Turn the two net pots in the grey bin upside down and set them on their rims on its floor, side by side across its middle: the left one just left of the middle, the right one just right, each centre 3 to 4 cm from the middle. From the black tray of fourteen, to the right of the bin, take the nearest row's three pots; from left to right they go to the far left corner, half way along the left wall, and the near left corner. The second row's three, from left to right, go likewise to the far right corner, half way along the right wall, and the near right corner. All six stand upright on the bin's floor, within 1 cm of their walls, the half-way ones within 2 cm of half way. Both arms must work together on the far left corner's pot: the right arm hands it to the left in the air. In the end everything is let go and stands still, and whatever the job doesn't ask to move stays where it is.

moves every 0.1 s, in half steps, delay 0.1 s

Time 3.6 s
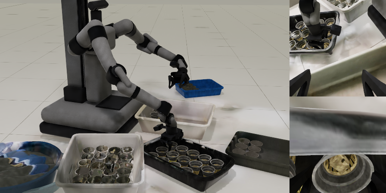C520 R539717639509599508566488574067e468614634 L544656704460547421418520553067e497606797

R498504512 L495548492482470543500
R497504509 L495538492485476535500
R497504509 L497522497491488518500
R497504509 L497512497498496506500
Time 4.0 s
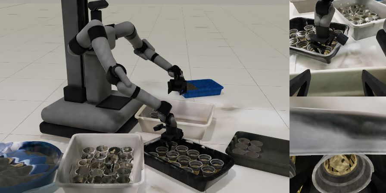C520 R539717639509599508566488574067e468614634 L544664703466527410407502535067e494614796

R497504509 L499502497
R497506509
R497504508
R497504509
R498504510
R497504508
R497504509
R498504510
R497504508
R497504509
R498504510
R497504508
R498504510
R498504510502498501460
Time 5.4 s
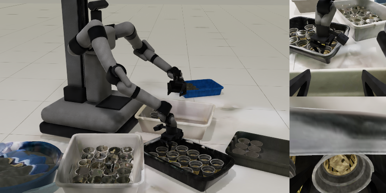C520 R539717639509599508566488574067e468614634 L544665703467527409406501534067e494615796

R498504512502498501460
R498504506502500501460
R497500501500500500460
R496482499500500500460
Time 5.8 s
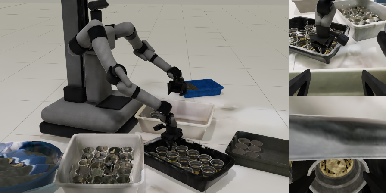C520 R539717640509599509566488574053e468614634 L544665703467527409406501534067e494615796

R499462496
R500438489
R506416479
R503408474
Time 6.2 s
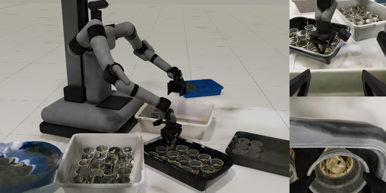C520 R539709643509599512565485574053e465610629 L544665703467527409406501534067e494615796

R498408476
R496428482
R499448485
R496476488
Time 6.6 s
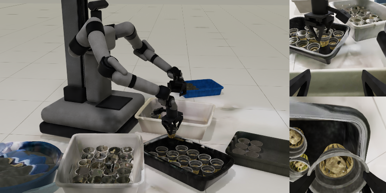C520 R539693641510599511565485574053e461601623 L544665703467527409406501534067e494615796

R494494494
R496500494
R496500494
R496500494
R496500494
R496500494
R496500494
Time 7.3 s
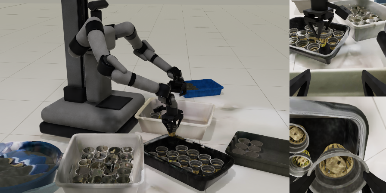C520 R539691640510599510565486574053e460599622 L544665703467527409406501534067e494615796

R498500495
hold
hold
hold
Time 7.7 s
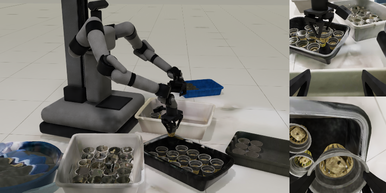C520 R539691639509599510566487574053e460599622 L544665703467527409406501534067e494615796

R499488521500494500490 L497504486
R498476540500488500490 L493508472
R500458570500480500490 L487512453
R499446585500476500490 L486512440
R496438599501474498490 L487508447
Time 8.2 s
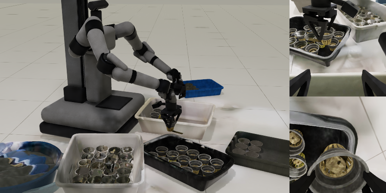C520 R538687647507599510560488579053e460597622 L542667698468526409406500534067e494617794

R497436601501472498490 L491504461
R498438599501472498490 L500502483
R499440597501472498490 L501500496
R498452587503476499490
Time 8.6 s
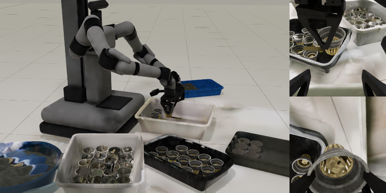C520 R537675665506599511546488588053e462592622 L540668690467526409406500534067e495621790

R500466566502482501490
R499484532500492500490
R499496515
R500500506
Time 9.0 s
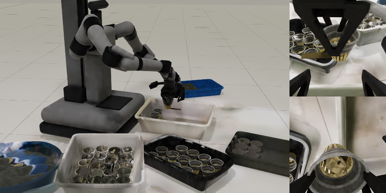C520 R536668677505599512535487593053e465590625 L540668690467526409406500534067e495621790

hold
hold
hold
hold
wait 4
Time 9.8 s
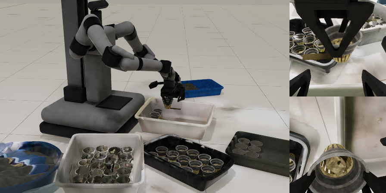C520 R536668678505599512534487593053e465590625 L540668690467526409406500534067e495620790

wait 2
L489502483
L476502468
L468506454
L473510450
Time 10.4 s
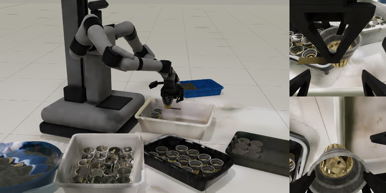C520 R536668678505599512534487593053e466590625 L537669686468527409406501534067e495621790

L481512453
L483512458
L491508473499498502460
L496508488499498502460
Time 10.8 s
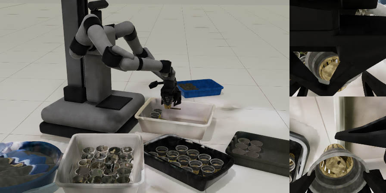C520 R536668678505599512534487593053e466590625 L534670678467526409406501534067e495624786

L499506497501500503460
L501506503502500501460
L499508502502500501460
L499508502501500503460
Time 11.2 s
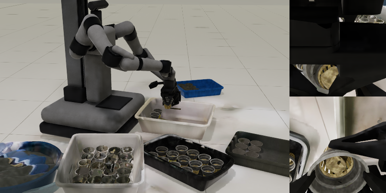C520 R536668678505599512534487593053e466590625 L533670676467526409406501534047e495625785

L499508502
L501508503
L501508503
L501508503
L501506503
L501506503
L501506504
L501506504
L501506504
L501506503
L501506504
R500500500500500500515 L501506503
R500500500500500500515 L501506503
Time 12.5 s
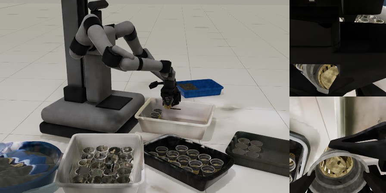C520 R536668678505599512534487593053e466590625 L533670676467525409406501534047e495625785

R500500500500500500514 L501506503
hold
R499480497
R498460495
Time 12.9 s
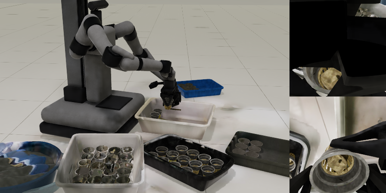C520 R536668678505599512534487593066e466590625 L533671676467526409406500534047e495625785

R500452483500506500500 L504514506500496500490
R503458467501516498500 L509530512500492500490
R511498447503538497500 L526548533504474501490
R515540424504558495500 L542546547506458502490
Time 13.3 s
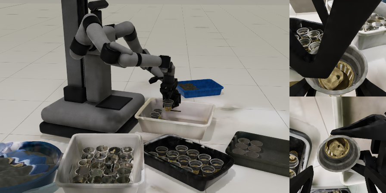C520 R537660676507599513540485590066e463586623 L534675677471526408405499530047e494626785

R510568414508566496500 L557544565508448503490
R503576416507564498500 L564548574509442503490
R506572424508562496500 L563552574511442506490
R508568424508562496500 L559550572511442506490
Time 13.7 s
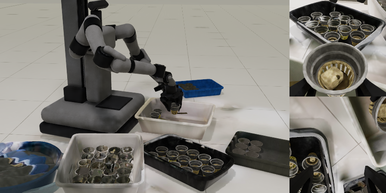C520 R541671661516598513575479563066e456590619 L546685689505532405400497494047e489627791

R508570420508564496500 L561548571509442505490
R510570419510566495500 L563546572509442503490
R512568415508566495500 L563550574509440505490
R507570415508566496500 L562550576509440505490
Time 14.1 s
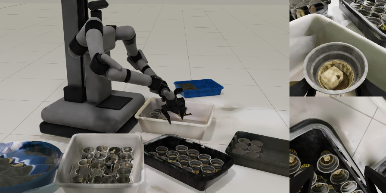C520 R544684647525596510593473524066e453598618 L558694703541538417411496455047e484629793

R508572424508562496500 L559552572509440505490
R511572436508558496500 L558550568509442505490
R513564471507532498500 L556548567509442505490
R512558496504510499500 L555546567507442505490
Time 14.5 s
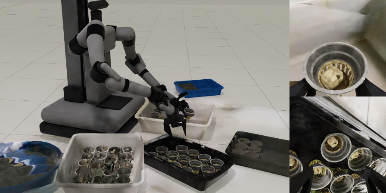C520 R546695631530595502594470485066e452607620 L569703716566545439433498426047e482634790

R510532508 L535546545503460503490
R507510505 L517548523501478503490e483540453
R503498497 L505544508499492502490e481536459
R503496497 L500542500
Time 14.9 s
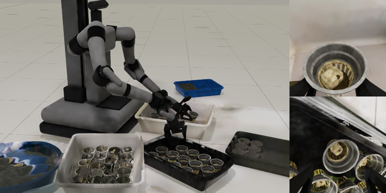C520 R547704632529596503594472480066e454612623 L578713727579548463457501410047e480641781

R502498494 L495528496
R503500492 L501506503
R502498494 L505494504
R503496497 L506492502
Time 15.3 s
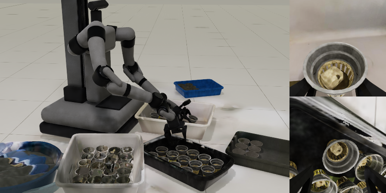C520 R547704632530595503594472480066e454612623 L577719726578550463457500410047e479644777

R501498496 L505494504
R500500494 L505494504
R500500494 L505494504
R501498492 L505494504
R503498492 L505494504
R500500494 L504496501
R502498494
R502498494
R502498494
R510516491 L502498501501500498522
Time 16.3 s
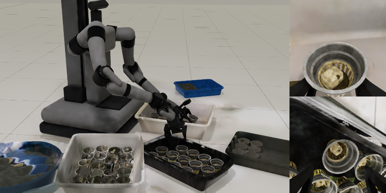C520 R547704632530595503594472480066e455612623 L578718727579549463458500409047e479644777

R517532487 L500498500501500498522
R522542491 L499500502500498500520
R516550504
R514546507 L487486508
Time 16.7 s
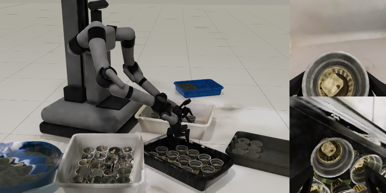C520 R551708629531595502593470480066e458615627 L578718726579548463457500410067e478644778

R505548508 L473472516e459502536
R497548508 L460466524510506502500e455494554
R509534505 L448476532518510504500
R499528508 L456486520535522502500
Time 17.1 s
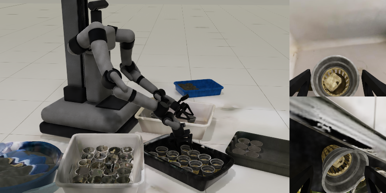C520 R555715629532595502593469480067e463619633 L574710728579547462456502410067e473643784

R492522510 L471494509549534501500
R497508501 L482498498553540500460e521470525
L497486497552538498460e522474516
L497492497550536497469
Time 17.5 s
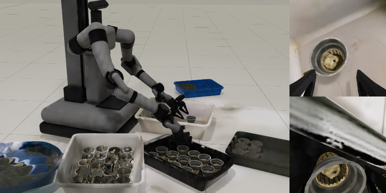C520 R554718630530595503593471480067e465620635 L567710729571559462439525425053e474637792

L496494494552540498490
L493496495553540500500
L499488496552538498500
L504486495551538495500e540466495
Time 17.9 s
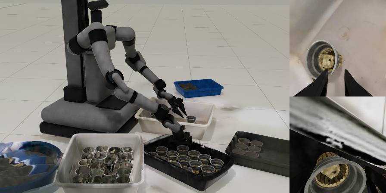C520 R554718630530595503593471480067e465620635 L565710728562572467423547458021e482631793

L501490496550538497500e539466491
L497492497552536498500
L499490497552538498500
L506490502551536495500
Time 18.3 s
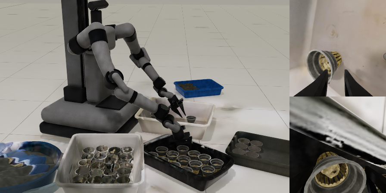C520 R554718630531595503593471480067e465620635 L563709726554582480418556506021e491623791

L508486496551536495500
L505488493551536495500
L505486491551536495500
L506486494551538495500
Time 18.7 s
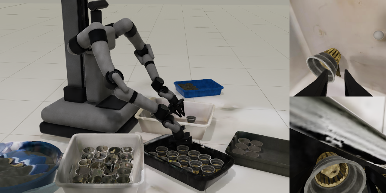C520 R554718630531595503593470480067e465620635 L561709726552585496426547547021e499616785

L507486492549538494500
L507486492549538494500
L504488489550538497500
L507490488550538497500
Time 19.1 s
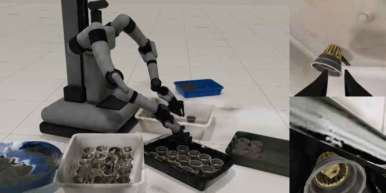C520 R554718630531595503593470480067e465620635 L560708725555583512444525579021e505610778

L513490488548538496500
L524498498531526496500
L534504506516514497500
L524504509507506498500
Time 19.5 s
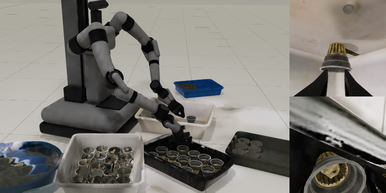C520 R554718630531595503593470480067e465620635 L562708723559578522463502593021e508607770

L514498503
L509494499
L506496500
L506496500
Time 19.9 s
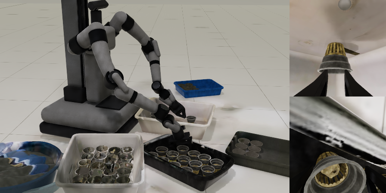C520 R554718630531595503593470480067e465620635 L564709725559577523464499593021e509607769

L506496500
L506496500
L506496500
L506496502
L504498501
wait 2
